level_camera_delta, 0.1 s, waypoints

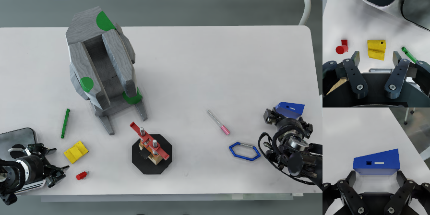R 417 1156 308, 24 76 60, 93 -1 -36, 87. L -317 1123 153, 39 87 31, -63 0 78, 66. Camera 1183, 0 96 28, 100 0 0

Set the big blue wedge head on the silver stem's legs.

R500502501500500500449 L500500500500500500499
